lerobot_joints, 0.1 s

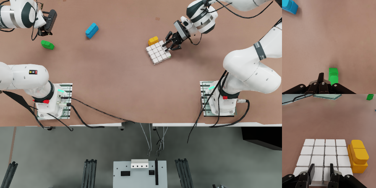R joints -37 45 57 -144 45 154 -145, 300 -196 39, -35 75 -56, 91 42 0, 35. L joints 3 -17 -3 -163 0 146 103, 359 522 143, 0 1 -100, -97 24 0, 0. Camera -289 -20 1163, 24 -1 -97, -2 -100 0
{"right_j1.pos": -37.3, "right_j2.pos": 44.5, "right_j3.pos": 56.6, "right_j4.pos": -144.5, "right_j5.pos": 44.9, "right_j6.pos": 153.6, "right_j7.pos": -145.2, "right_grip.pos": 39, "left_j1.pos": 2.5, "left_j2.pos": -17.3, "left_j3.pos": -3.0, "left_j4.pos": -163.0, "left_j5.pos": -0.1, "left_j6.pos": 146.1, "left_j7.pos": 102.9, "left_grip.pos": 0}

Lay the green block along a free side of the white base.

{"right_j1.pos": -36.9, "right_j2.pos": 44.6, "right_j3.pos": 56.3, "right_j4.pos": -144.5, "right_j5.pos": 44.8, "right_j6.pos": 154.3, "right_j7.pos": -145.2, "right_grip.pos": 39, "left_j1.pos": 2.9, "left_j2.pos": -16.5, "left_j3.pos": -2.0, "left_j4.pos": -163.2, "left_j5.pos": 0.7, "left_j6.pos": 147.2, "left_j7.pos": 104.6, "left_grip.pos": 45}
